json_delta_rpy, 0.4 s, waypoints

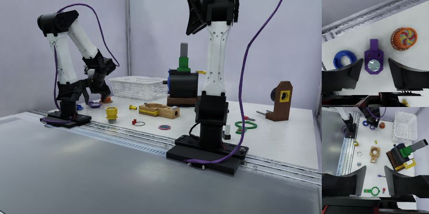R 273 -116 367, 0 88 -48, 99 6 12, 60. L 243 414 34, 26 67 -69, 94 -35 1, 84. Camera -598 -497 284, 83 50 -23, 51 -86 0

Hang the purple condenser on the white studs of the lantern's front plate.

{"right": {"position": {"x": -0.4, "y": 0.3, "z": 0.7}, "rotation": {"roll": 0.1, "pitch": -0.1, "yaw": 0.1}, "grip": 0.70}, "left": {"position": {"x": -7.2, "y": -3.2, "z": -11.7}, "rotation": {"roll": -1.8, "pitch": 0.4, "yaw": -0.8}, "grip": 0.99}}
